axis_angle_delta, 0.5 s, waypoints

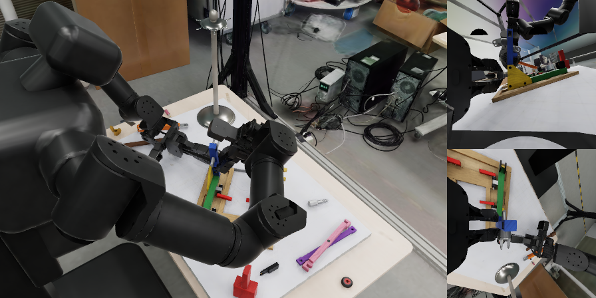R 411 71 94, -19 52 -84, 69 68 27, 18. L 431 121 68, 51 -86 -6, 20 18 -96, 22. Camera -52 -630 977, 40 59 -70, 83 -56 0

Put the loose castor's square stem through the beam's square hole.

right position: 0.0 0.0 0.0; rotation: 0.97 -0.25 0.02 0.1; gripper: 0.0
left position: -0.6 -0.6 -0.3; rotation: -0.84 0.39 -0.38 0.2; gripper: 0.0
